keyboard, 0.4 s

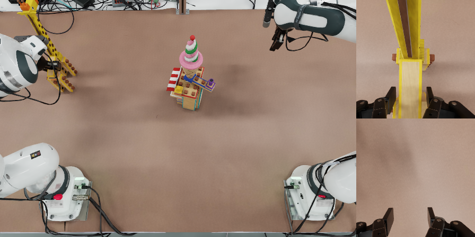R 418 834 669, 0 100 0, 29 0 96, 57. L -591 890 582, -1 94 35, 100 0 2, 52. Camera 1038, -1 94 35, 100 1 0

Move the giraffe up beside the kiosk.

R> x1 L> x1
